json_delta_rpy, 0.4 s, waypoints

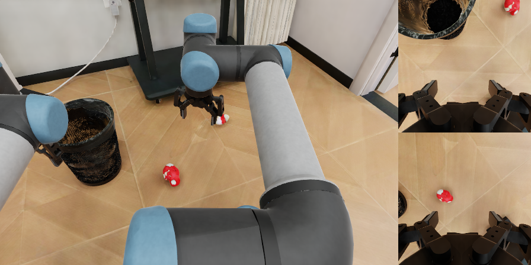R 329 -214 325, 0 1 -100, -65 -76 -1, 85. L 332 215 337, 4 -2 -100, -69 -73 -1, 85. Camera -202 5 852, 65 -27 -71, -38 -92 0

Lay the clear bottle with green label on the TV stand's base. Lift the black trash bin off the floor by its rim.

{"right": {"position": {"x": 13.5, "y": -50.9, "z": -24.1}}, "left": {"position": {"x": 32.7, "y": 4.7, "z": 0.8}, "rotation": {"roll": -0.8, "pitch": 1.0, "yaw": 15.2}}}
